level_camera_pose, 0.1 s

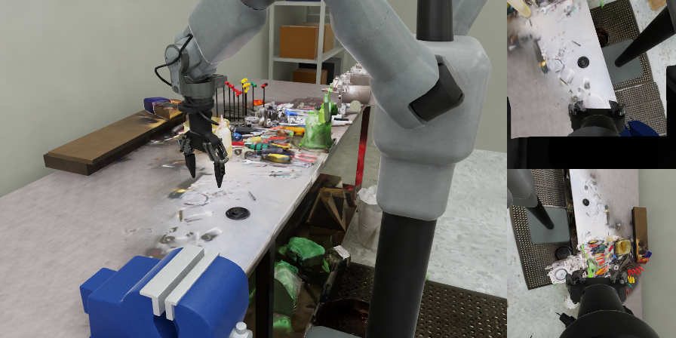R 306 85 1476, -29 95 15, -83 -32 44, 89. L -109 416 887, 4 100 4, 77 -1 -64, 85. Camera 611, 0 40 92, 100 0 0
R576521619471595515417468544089 L473604472504600504577499436085

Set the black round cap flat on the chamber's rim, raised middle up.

R576521619471595515417468545089 L472601469504600504577499436086
